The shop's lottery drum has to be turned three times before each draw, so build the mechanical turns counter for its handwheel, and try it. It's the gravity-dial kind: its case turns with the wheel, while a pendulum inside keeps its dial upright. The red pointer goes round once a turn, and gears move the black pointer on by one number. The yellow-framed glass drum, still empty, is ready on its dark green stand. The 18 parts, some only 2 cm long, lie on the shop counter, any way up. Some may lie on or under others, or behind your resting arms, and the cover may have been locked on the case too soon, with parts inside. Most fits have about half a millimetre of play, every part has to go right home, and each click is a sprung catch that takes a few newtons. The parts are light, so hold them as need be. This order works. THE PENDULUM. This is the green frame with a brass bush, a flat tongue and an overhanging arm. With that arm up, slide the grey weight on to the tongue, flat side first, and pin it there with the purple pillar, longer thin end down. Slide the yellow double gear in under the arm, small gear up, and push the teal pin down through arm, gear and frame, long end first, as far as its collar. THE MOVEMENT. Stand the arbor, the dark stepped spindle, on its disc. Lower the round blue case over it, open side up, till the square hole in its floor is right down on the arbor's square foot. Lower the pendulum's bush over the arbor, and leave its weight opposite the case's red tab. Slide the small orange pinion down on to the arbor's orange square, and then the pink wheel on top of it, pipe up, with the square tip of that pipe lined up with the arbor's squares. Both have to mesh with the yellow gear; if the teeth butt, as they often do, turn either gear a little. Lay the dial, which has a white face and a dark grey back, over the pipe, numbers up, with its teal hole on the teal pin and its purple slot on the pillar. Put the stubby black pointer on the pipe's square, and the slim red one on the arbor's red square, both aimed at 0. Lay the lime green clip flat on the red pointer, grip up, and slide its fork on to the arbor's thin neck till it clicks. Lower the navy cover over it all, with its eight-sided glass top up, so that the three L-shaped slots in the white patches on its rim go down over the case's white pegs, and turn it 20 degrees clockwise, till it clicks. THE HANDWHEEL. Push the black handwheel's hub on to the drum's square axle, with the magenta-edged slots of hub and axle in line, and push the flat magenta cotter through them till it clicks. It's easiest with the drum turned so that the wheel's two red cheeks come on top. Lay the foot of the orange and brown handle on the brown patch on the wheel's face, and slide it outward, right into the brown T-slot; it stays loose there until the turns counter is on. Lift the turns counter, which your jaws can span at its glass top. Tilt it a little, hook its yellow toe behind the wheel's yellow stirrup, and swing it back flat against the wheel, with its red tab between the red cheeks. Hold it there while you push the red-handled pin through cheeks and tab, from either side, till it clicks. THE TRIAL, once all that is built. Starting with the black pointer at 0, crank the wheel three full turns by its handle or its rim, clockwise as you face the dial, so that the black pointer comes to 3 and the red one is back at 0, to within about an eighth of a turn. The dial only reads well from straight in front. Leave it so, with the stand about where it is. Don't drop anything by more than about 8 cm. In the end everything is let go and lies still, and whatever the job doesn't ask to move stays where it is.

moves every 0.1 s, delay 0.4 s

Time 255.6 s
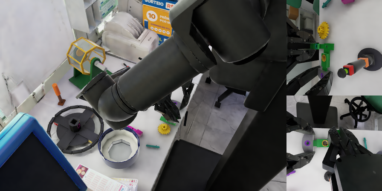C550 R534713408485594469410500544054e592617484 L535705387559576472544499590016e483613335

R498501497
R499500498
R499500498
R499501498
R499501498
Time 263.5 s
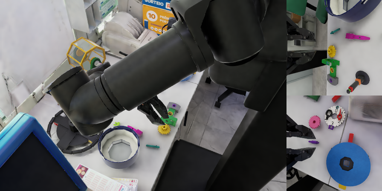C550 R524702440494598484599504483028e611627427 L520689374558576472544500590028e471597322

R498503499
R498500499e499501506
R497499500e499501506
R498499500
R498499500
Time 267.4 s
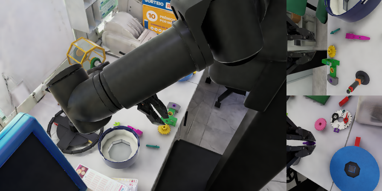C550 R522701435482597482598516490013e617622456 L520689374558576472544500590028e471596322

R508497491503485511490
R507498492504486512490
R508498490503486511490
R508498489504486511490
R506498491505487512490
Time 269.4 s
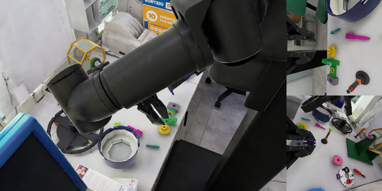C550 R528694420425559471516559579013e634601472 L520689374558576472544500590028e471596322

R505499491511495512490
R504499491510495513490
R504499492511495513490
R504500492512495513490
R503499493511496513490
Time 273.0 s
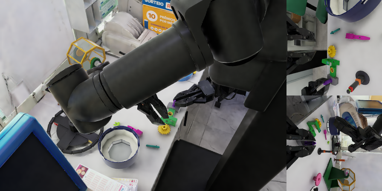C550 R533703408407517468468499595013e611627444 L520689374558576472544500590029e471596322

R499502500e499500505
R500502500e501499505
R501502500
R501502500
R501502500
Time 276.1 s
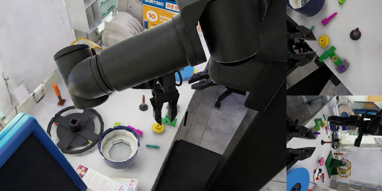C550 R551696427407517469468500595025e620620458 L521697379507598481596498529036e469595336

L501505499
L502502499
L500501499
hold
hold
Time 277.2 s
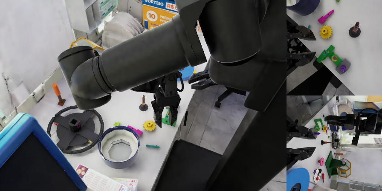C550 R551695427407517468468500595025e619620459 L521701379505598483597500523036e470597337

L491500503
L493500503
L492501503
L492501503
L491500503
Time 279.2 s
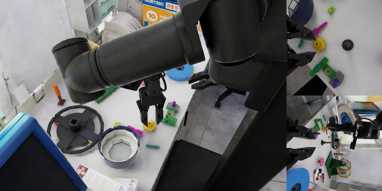C550 R551695427407517468468500595025e619620459 L508703381505598483597499523036e468593338

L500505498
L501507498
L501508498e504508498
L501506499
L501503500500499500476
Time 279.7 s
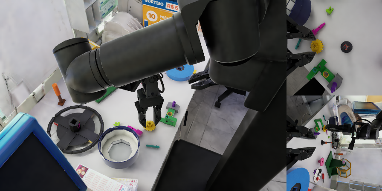C550 R551695427407517468468500595025e619620459 L507706382504599483597500523036e468593339

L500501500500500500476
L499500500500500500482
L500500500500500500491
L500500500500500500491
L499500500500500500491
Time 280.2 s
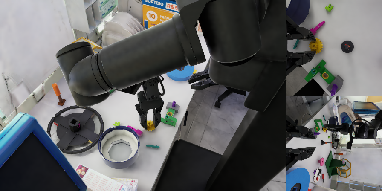C550 R551695427407517468468500595025e619620459 L507708381504598483597500523027e469595338

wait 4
L501484501500497501490
L502469502500494501490
L503474508501490500490
L503485510501486500490
L506491508500483500490
L509494507500483499490
L510496508500483499490
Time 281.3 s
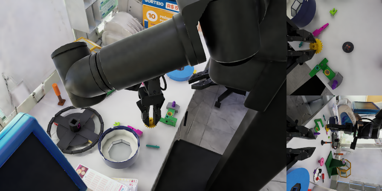C550 R551695427407517468468500595025e619620459 L508702381505598482596500527022e468594336

L510497508500482500490
L511497508500482500490
L511497507500482499490
L511497508500481499490
L511498508500481499490
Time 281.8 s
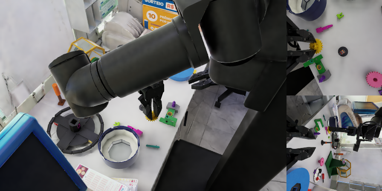C550 R551695427407517468468500595025e619620459 L510698386509599486582501557022e469595330

L512499507500483499490
L511500506500484499490
L510505505500487499490
L509509504500490499490
L507513502500495499490
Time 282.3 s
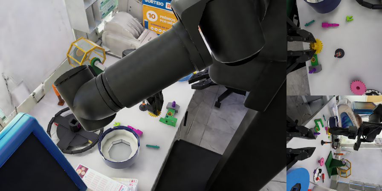C550 R551695427407517468468500595025e619620459 L514697391513599490557501582022e473600326

L505515501e500502507
L503514499e499500508
L501509499
L503505499
L507503498
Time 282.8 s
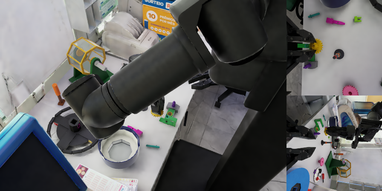C550 R551695427407517468468500595025e619620459 L517701394516599493542500591022e476604325

L509503497
L509503497
L509503498
L508502498
L506501499
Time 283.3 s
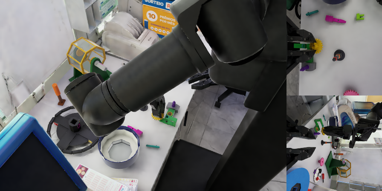C550 R551695427407517468468500595025e619620459 L518705393515599492542501591022e476605326

L504500500
L503500500
L503499500
L503499500
hold
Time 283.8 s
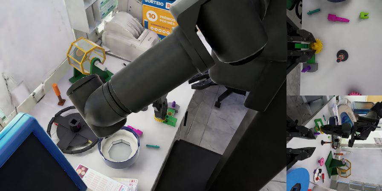C550 R551695427407517468468500595025e619620459 L520706392515599492542501591022e477606326

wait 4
L501502499
L502504498
L502504499
L500503499
L499503500
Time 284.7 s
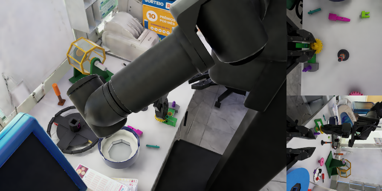C550 R551695427407517468468500595025e619620459 L521706392516598492542500591022e477606326

L499503500
L499504500
L500500500
hold
hold
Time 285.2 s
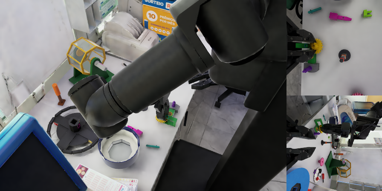C550 R551695427407517468468500595025e619620459 L522707391516598492542500591022e478607326

hold
L502500498
L505500497
L507500496
L507500496
L507500496
L507500497
L504501498
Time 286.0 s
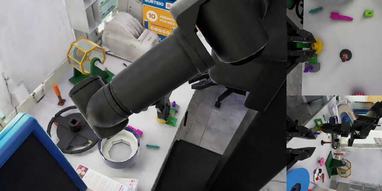C550 R551695427407517468468500595025e619620459 L523707391515599493542500591022e478607326

L504500498
L505500497
L505500497e497498503
L502500498e497497503
hold
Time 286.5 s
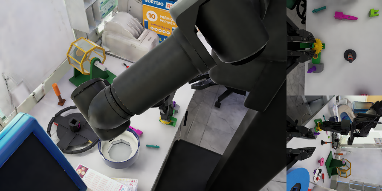C550 R551695427407517468468500595025e619620459 L526707390515599492542500591022e479608325

hold
hold
L497500501
L496500502
L497501501
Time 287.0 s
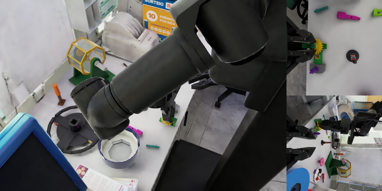C550 R551695427407517468468500595025e619620459 L527707389516598492542500591022e479608326

L498500501
L498500501
L498500501
L498500501
L498500501
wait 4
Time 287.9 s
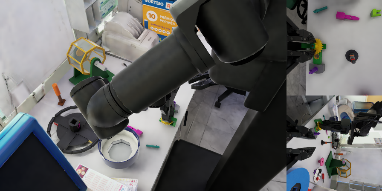C550 R551695427407517468468500595025e619620459 L527707389516598492542500591022e479607326

L500500500500500500514
L500500500500500500513
L500500500500500500510
hold
hold
hold
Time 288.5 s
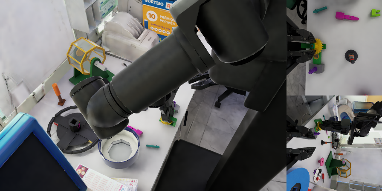C550 R551695427407517468468500595025e619620459 L526707389516598492542500591027e478607326

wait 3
L498485501
L495470503500501500500
L493474503503507499500
L493485500504512499500
L492494495504514500500
L494497494505516499500
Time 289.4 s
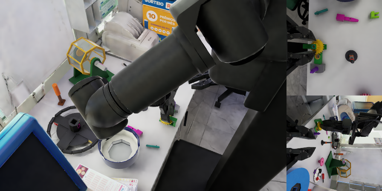C550 R551695427407517468468500595025e619620459 L526703389516598492542501591034e478606325

L494499492504517499500
L492501493505518499500
L492502493505518499500
L491502492504518500500
L492502493505518500500
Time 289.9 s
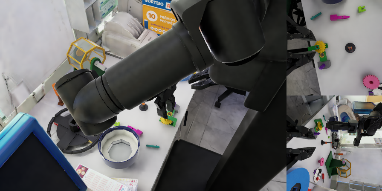C550 R551695427407517468468500595025e619620459 L524697388517598496560493579034e473600323

L493501494505518499500
L493501493504518499500
L493502494504518500500e497494501
L494501494505518500500e498496500
L496501494505518499500
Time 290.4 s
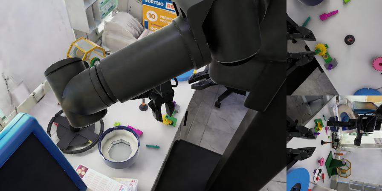C550 R551695427407517468468500595025e619620459 L521698385519598500585484550034e469593324

L495500493504518500500
L496500493504518500500
L498500494505519500500
L498500493505519500500
L499500492504519499500
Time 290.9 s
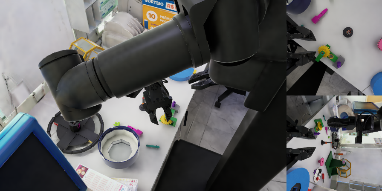C550 R551695427407517468468500595025e619620459 L519699382520598502596480521034e467589325

L498500492504519499500
L497500493504519500500e499496498
L498499492504518500500e499496497
L500499493504518499500
L499500491504519500500
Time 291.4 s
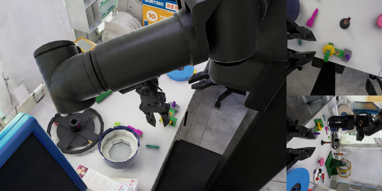C550 R551695427407517468468500595025e619620459 L517699378521598503597479486034e465585326

L498500492504519500500
L499499491503519499500
L498499491503519500500
L498499491504519500500e497488502
L499499490504519500500e497488502
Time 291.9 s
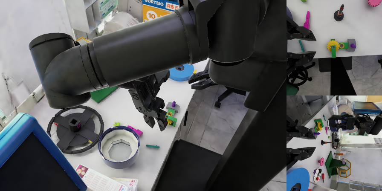C550 R551695427407517468468500595025e619620459 L515700375523597503584482449034e463580326

L499500489503518500500
L499500490503519500494
L498500490503519499494
L498499489502519499500
L496500489502519500500
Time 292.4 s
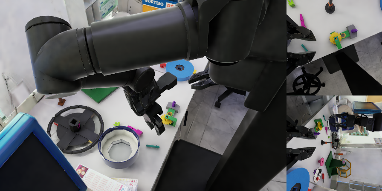C550 R551695427407517468468500595025e619620459 L513699371524597503561487422034e462574328

L497500490503519500500
L496500489503519500500
L497500489502519500500
L497501489502519500500e500494507
L498502490502519500500e500496505
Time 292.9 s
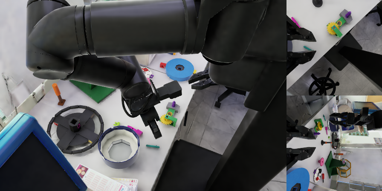C550 R551695427407517468468500595025e619620459 L513699367526597500530492405028e460567333

L498502490502517499500
L500505493501512499500
L499507495500506500500
L503507496501505500500e500508497
L504507495501505500500e500510494
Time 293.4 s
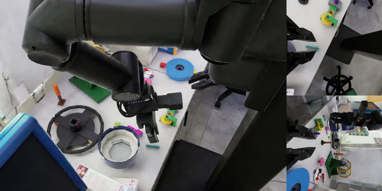C550 R551695427407517468468500595025e619620459 L512699363525597497499497400028e460563337

L505507496500503499500
L504507497500503499500
L503504498
L503501498
L502501499
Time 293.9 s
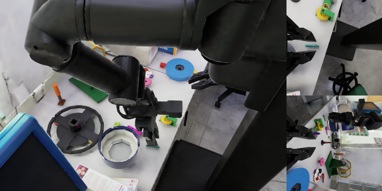C550 R551695427407517468468500595025e619620459 L512703361525597495484499401028e460565339

L502501499
L502500499
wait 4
L502503500
L502506500
L502507500
L501506501e501508492
L501506501e501509490
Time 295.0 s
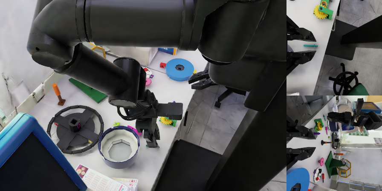C550 R551695427407517468468500595025e619620459 L513704360525597495481500402028e460567340

L501507500
L502507500
L501506501
L501506501
L501507502e502509493
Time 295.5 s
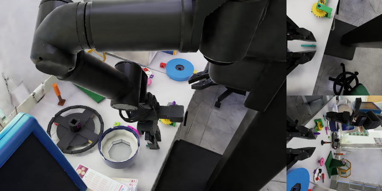C550 R551695427407517468468500595025e619620459 L514707360525597495481500402028e460571338

L502507501e502510492
L502506500
L500503500500499500478
L499501501500499500478
L499501501500500500485
